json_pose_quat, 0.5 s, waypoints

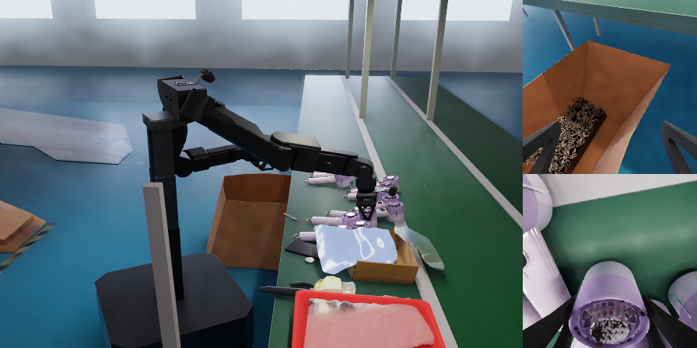R 584 -620 49, 8 -12 -99, -64 -77 4, 62. L 611 268 -39, 84 8 -53, 2 -99 -12, 99. Base. Camera -429 -1903 784, 39 85 -34, 91 -42 0
{"right": {"position": [0.584, -0.620, 0.049], "rotation": [0.043, 0.938, -0.340, 0.060], "gripper": 0.062}, "left": {"position": [0.611, 0.268, -0.039], "rotation": [0.060, -0.874, 0.021, -0.482], "gripper": 0.099}, "base": [0.000, 0.000, 0.000]}

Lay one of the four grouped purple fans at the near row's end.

{"right": {"position": [0.581, -0.611, 0.054], "rotation": [0.040, 0.938, -0.340, 0.052], "gripper": 0.021}}
